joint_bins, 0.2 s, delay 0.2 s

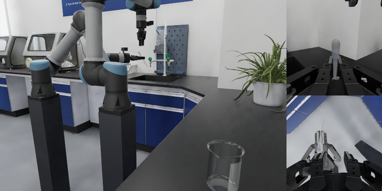R joints -180 -87 87 -90 -90 40, 515 -167 356, -1 0 -100, -65 -76 1, 35. L joints -235 -49 114 -243 -75 0, 557 -149 247, 76 -64 -2, -64 -76 0, 7. Camera -795 -883 310, 86 46 -23, 47 -88 -1

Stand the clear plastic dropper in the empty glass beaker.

128 128 128 128 128 128 106 144 112 135 159 129 117 0
